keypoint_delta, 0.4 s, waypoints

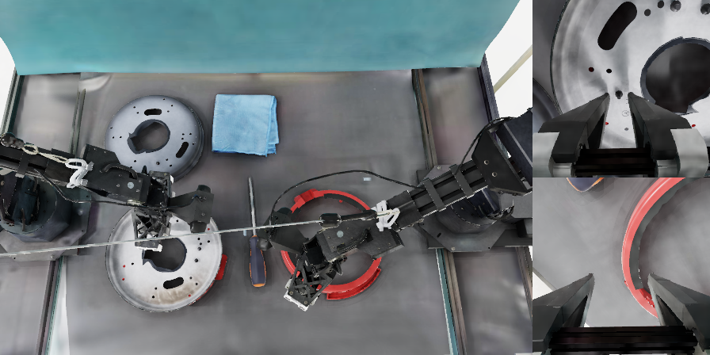R 94 867 106, -7 99 -11, 54 13 83, 52. L -213 897 227, -1 100 0, -9 0 -100, 16. Camera 958, 1 94 34, 100 -1 0

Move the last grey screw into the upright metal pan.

R500500500498499496502500504 L497446504503499496503499505
